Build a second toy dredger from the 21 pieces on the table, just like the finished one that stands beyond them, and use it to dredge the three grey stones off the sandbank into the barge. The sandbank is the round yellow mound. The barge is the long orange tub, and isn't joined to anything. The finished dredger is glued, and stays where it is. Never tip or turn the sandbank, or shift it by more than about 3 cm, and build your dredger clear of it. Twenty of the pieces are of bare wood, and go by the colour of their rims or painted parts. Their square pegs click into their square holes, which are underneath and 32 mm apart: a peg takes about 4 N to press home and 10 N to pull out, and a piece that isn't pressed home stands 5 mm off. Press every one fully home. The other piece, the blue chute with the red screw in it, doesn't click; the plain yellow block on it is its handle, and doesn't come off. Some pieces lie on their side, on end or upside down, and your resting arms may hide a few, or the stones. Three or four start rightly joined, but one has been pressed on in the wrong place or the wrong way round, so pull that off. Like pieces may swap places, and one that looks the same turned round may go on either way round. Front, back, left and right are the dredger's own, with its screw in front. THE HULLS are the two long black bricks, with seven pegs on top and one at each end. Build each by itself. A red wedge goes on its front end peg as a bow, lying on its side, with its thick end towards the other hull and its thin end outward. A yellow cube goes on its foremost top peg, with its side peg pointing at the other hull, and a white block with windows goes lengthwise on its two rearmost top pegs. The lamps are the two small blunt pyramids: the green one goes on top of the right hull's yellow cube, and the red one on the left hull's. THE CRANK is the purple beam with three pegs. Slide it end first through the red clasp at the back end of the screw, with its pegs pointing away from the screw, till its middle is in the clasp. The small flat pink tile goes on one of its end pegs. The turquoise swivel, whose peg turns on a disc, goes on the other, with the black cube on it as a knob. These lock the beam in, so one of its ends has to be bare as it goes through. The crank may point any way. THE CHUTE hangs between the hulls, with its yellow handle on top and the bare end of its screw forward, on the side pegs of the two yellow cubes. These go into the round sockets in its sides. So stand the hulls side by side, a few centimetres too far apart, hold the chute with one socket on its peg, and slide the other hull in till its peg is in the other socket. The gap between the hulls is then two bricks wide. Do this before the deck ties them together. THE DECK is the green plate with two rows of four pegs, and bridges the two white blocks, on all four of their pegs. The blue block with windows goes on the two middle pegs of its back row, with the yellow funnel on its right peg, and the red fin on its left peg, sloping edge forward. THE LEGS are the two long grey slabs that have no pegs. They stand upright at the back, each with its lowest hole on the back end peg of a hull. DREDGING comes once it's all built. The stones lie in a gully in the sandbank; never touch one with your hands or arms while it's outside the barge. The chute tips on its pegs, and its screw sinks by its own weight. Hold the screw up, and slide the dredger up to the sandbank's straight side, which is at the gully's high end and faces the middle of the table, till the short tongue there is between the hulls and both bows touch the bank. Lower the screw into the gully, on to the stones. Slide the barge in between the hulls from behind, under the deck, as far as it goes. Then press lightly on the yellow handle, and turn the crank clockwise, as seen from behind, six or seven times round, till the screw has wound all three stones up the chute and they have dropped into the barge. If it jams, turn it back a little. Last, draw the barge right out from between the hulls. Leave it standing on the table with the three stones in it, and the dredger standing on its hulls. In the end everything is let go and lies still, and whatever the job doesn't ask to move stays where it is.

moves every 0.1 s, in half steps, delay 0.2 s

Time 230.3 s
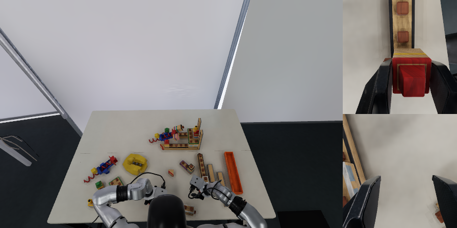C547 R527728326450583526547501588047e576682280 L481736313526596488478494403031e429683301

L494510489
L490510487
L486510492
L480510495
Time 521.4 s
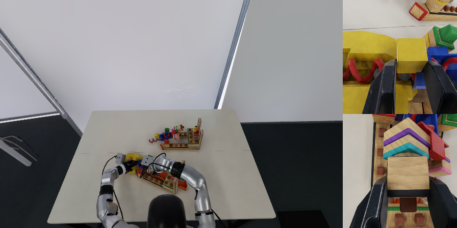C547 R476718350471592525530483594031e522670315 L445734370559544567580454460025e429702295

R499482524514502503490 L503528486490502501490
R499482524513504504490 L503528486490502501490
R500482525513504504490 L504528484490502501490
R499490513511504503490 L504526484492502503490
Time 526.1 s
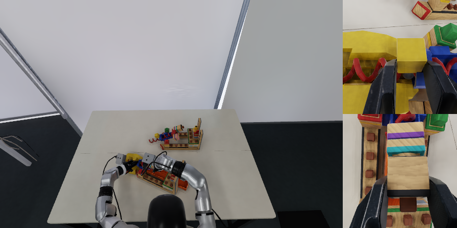C547 R476716353470590531530479593031e523669315 L445734370556546568582458461024e428703294

R503504508 L506518486492504500490
R503504506 L504518484492504500490
R501504504 L504518484492504500490
R501504504 L503518486492504500490
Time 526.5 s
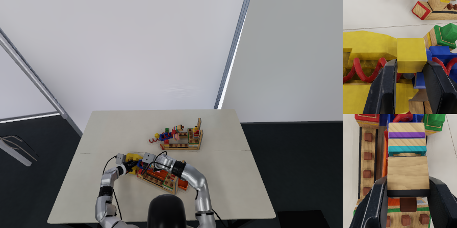C547 R477715354470590531531478593031e523669315 L445734370556546568582458461024e428703294

R501504504 L503518486492504500490
R501504504 L503518486492504500490
R501504504 L506518486492504500490
R500504503 L506518486493504501490
R500504503 L506518486493504501490
R500504503 L504518484492504500490
R500504503 L504518484492504500490
R500504503 L504518484492504500490
R507506515 L503518486492504500490
R513508530 L503518486492504500490
R519512538 L503518486492504500490
R522518538 L504518484492504500490
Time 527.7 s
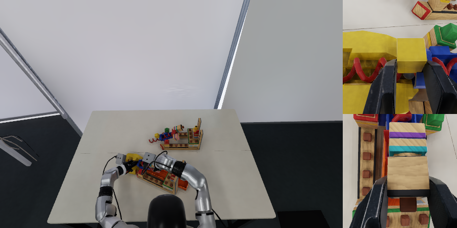C547 R477715355470590531531478593031e523669315 L445734370556546568582458461024e428703294

R519524527 L506518486492504500490
R519528521 L506518486492504500490
R514530514 L503518486492504500490
R511530508 L504518484492504500490
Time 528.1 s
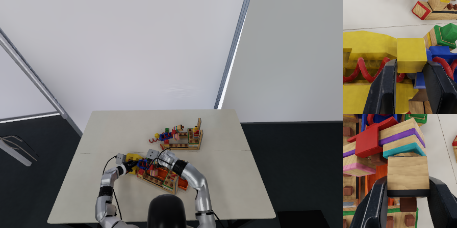C547 R481718361471590532532478592031e524670316 L445734370556546568582458461024e428703294

R509526503 L503518486492504500490
R504520499 L503518486492504500490
R503516497 L503520486492504500490
R500510500 L506518486493504501490
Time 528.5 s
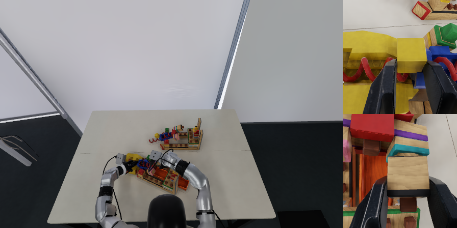C547 R484724361471591530531479593031e526673317 L445734370556546568582458461024e428703294

R497508497 L506518486493504501490
R499510496 L504518484492504500490
R499512490 L504518484492504500490
R499512490 L504518484492504500490
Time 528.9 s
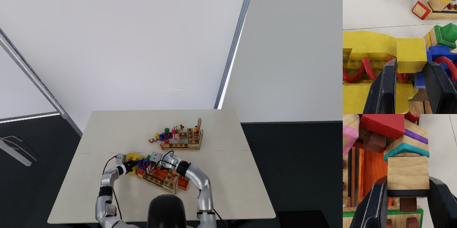C547 R485725360471591531531478593031e528674317 L445734370556547568582458461024e428703294

R497510492 L503518486492504500490
R497506494 L503518486492504500490
R497504497 L503520486492504500490
R499504499 L506518486492504500490
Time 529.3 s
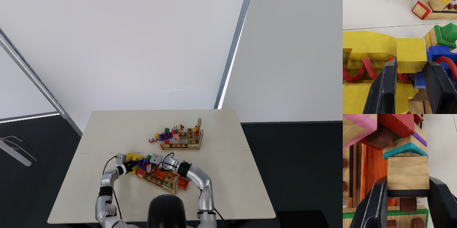C547 R485727359471590532531477592031e530675317 L445734370556547568582458461024e428703294

R499504499 L504518484492504500490
R499504499 L506518486492504500490
R497502500 L504518484492504500490
L503518486492504500490
L504518484492504500490
R497502497 L503520486492504500490
R497502497 L503518486492504500490
R496502499 L503520486492502500490
R497502500 L506518486492504500490
L504518484492504500490
R499504499 L504520484492504500490
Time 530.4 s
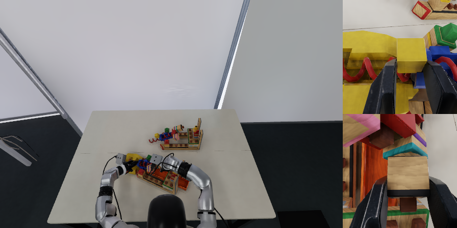C547 R485727359471590532531477592031e530675317 L445734370556547568582458461024e428703294

R496508490 L504518484492504500490
R496512482 L503518486492504500490
R490512468 L504518484492504500490
R485512455 L503520486492504500490
R478504448 L504518484492504500490
R473494445 L503518486492504500490
